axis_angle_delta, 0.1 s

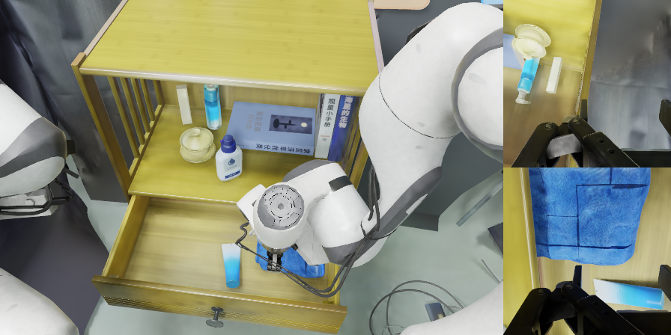R 331 -36 172, 36 1 -93, -93 -1 -36, 75. L 338 405 425, 73 2 -68, -14 98 -12, 70. Camera -127 -38 960, 65 8 -75, 13 -99 0

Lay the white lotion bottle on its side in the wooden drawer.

right position: -0.4 -0.4 0.2; rotation: -0.14 0.89 0.44 1.3; gripper: 7.4
left position: -0.1 1.4 1.3; rotation: 0.74 -0.54 0.40 2.6; gripper: 7.0
